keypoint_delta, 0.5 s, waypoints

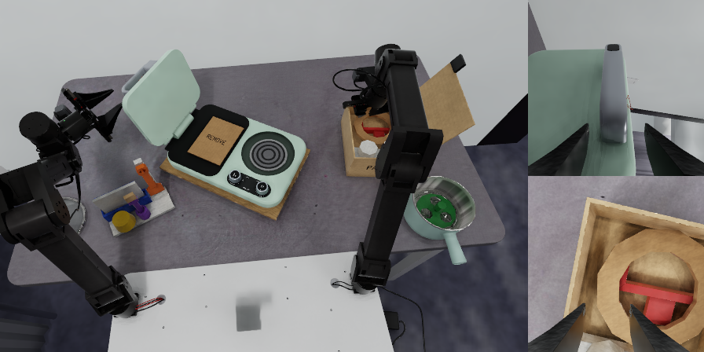R 292 723 624, -3 97 24, 99 -1 14, 34. L -395 601 576, 71 -8 70, -20 -97 10, 43. Camera 865, -1 87 50, 100 1 0

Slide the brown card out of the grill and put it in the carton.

R500500500496500499505500501 L480499469506506499498516500
